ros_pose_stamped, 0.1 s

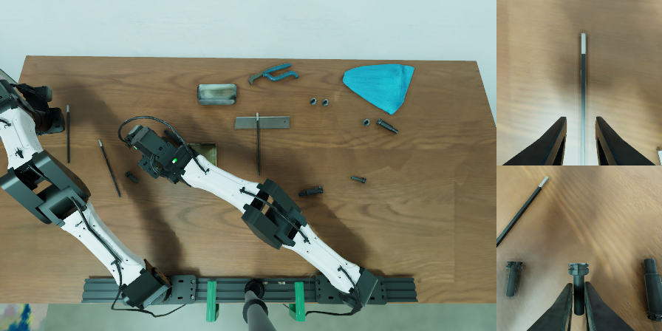R 371 307 59, 41 54 -73, 80 -60 1, 9. L 467 595 64, 40 11 -91, 20 -98 -3, 25. Camera 33 34 909, 34 -2 -94, 0 -100 2
right_pose: {position: {x: 0.3710, y: 0.3067, z: 0.0590}, orientation: {x: -0.831, y: -0.420, z: -0.327, w: 0.161}}
right_gripper: {position: 0.0088}
left_pose: {position: {x: 0.4665, y: 0.5946, z: 0.0641}, orientation: {x: -0.972, y: -0.095, z: -0.212, w: 0.036}}
left_gripper: {position: 0.0253}

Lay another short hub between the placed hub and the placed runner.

right_pose: {position: {x: 0.3708, y: 0.3160, z: 0.0596}, orientation: {x: -0.837, y: -0.399, z: -0.339, w: 0.163}}
right_gripper: {position: 0.0000}
left_pose: {position: {x: 0.4665, y: 0.5944, z: 0.0641}, orientation: {x: -0.972, y: -0.095, z: -0.212, w: 0.036}}
left_gripper: {position: 0.0259}
